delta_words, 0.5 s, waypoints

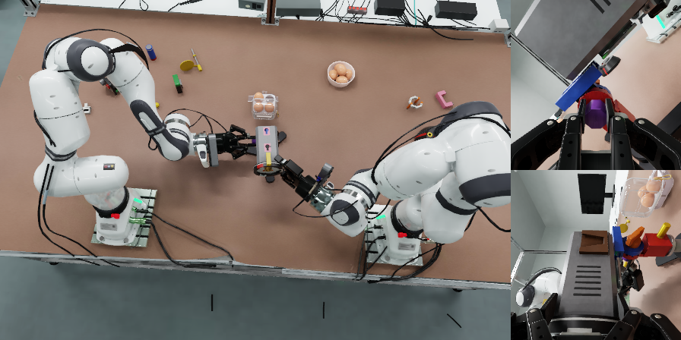R 82 1055 437, -74 1 67, 1 100 0, 79. L 9 1138 557, 100 -4 5, 6 72 -69, 26. Camera 1276, 1 93 36, 100 -1 0

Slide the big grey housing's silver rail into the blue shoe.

R left 4 down 10 away 14 tipaway 0 close 40 L left 9 down 15 near 2 tipleft 2 close 26
